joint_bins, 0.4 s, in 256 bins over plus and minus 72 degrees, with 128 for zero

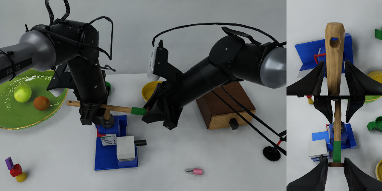R joints 26 111 -80 54 51 -88, 356 15 124, 9 67 -73, 99 -14 0, 26. L joints -20 113 -91 -2 67 -105, 378 132 98, 6 -3 -100, 99 -13 6, 33. Camera 8 25 540, 69 0 -72, -3 -100 -3

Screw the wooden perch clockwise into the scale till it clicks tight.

130 130 117 116 136 144 58 125 126 128 130 128 124 87
